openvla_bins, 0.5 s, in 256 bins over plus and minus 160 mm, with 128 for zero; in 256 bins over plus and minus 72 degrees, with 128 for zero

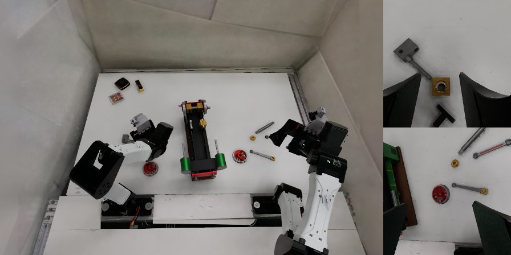R 341 45 817, -18 -39 90, 89 33 32, 95. L -228 32 1009, -59 -42 69, 77 -56 31, 56. Camera 953, 0 -51 -86

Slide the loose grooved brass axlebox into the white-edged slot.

128 128 128 128 128 128 254 128 128 128 128 128 128 151
